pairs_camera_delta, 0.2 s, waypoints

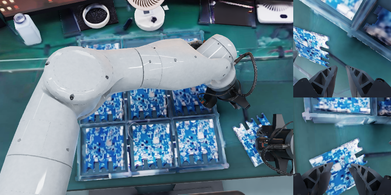R 330 129 756, -16 12 98, 1 -99 13, 36. L 271 16 797, 49 41 77, -49 -61 63, 16. Camera 805, 0 -35 -94

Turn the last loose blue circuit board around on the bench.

R: position x=+57 y=+34 z=+10 rotation rx=-2.5 ry=+2.8 rz=+1.2 grip=+1 | L: position x=+42 y=+46 z=+5 rotation rx=-3.1 ry=+0.6 rz=-1.8 grip=-1
